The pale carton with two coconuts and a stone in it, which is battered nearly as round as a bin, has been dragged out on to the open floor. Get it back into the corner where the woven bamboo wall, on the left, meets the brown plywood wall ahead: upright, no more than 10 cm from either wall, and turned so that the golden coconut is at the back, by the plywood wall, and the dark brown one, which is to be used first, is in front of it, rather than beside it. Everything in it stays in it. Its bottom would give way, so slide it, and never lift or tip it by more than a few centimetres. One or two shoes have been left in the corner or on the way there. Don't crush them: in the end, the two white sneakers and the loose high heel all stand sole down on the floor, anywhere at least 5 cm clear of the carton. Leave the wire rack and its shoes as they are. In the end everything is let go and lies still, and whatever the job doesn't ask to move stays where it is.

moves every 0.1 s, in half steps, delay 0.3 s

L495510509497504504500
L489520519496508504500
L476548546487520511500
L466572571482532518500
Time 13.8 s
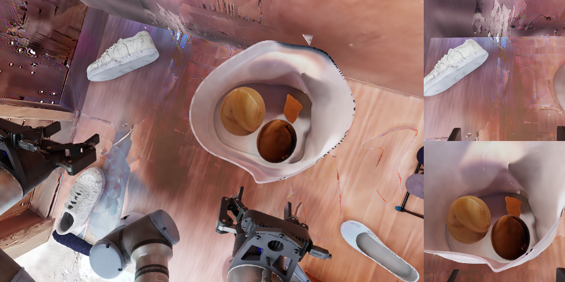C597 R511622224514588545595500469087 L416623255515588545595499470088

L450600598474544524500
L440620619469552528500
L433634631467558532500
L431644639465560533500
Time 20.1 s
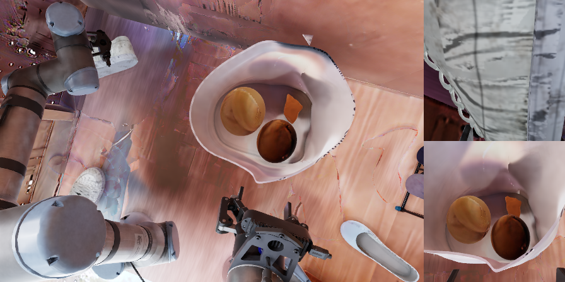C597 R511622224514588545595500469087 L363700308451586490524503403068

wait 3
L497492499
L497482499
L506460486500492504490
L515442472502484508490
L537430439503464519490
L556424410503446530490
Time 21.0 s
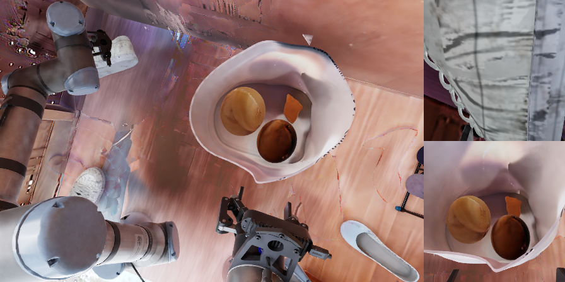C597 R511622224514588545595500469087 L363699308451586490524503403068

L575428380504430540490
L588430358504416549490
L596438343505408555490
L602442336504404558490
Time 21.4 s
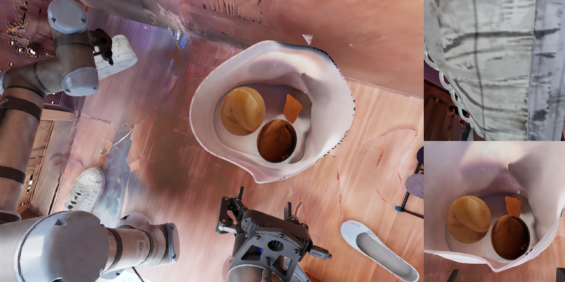C597 R511622224514588545595500469087 L367692302447583484537506407068

L604448330505402560490
L607450329503402561490
L608460326504400563490
L610468325504400563490
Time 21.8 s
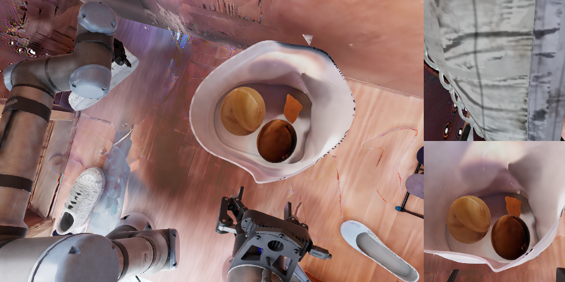C597 R511622224514588545595500469087 L378684285440572464565518427068

L613488326502400564490
L613504326502398562490
L613524328502398562490
L613540328502398562490
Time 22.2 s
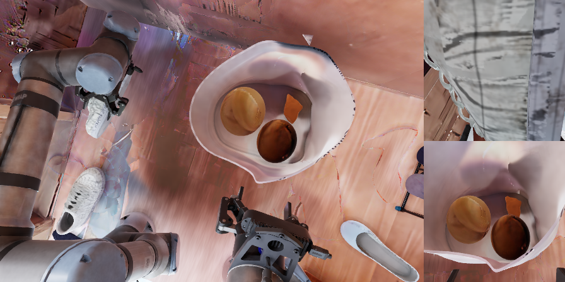C597 R511622224514588545595500469087 L391680264444558441583538459068

L615552327502396562490
L616558329503396561490
L616564329503396561490
L615566331503396561490
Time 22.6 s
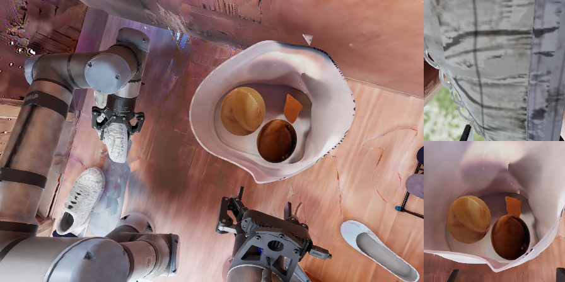C597 R511622224514588545595500469087 L404682244460547421581559495068

L612572339502400559490
L607574347502404555490
L589578373502420546490
L572580397503436537490
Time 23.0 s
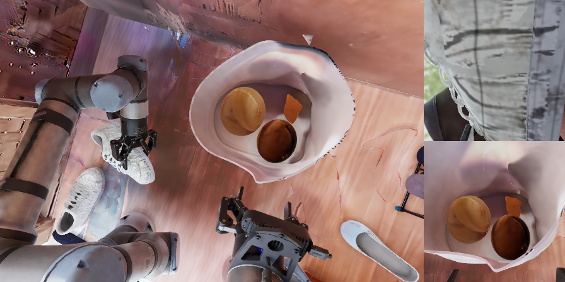C597 R511622224514588545595500469087 L418689223486542410558577527068

L549574431501456524490
L530568456500474513490
L517552476499484507490
L509538487499492503490
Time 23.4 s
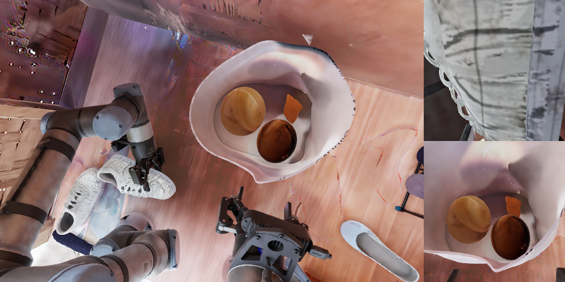C597 R511622224514588545595500469087 L429699207509543410529585544068

L505524493498496501520
L504514494498498501520
L503508496498498501520
L503504496498498501520
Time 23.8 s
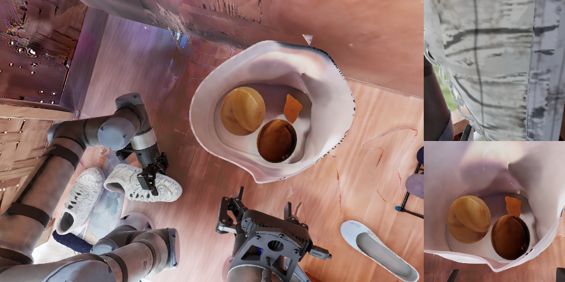C597 R511622224514588545595500469087 L432705204514544411521586546068

L501502497498500501519
hold
hold
hold
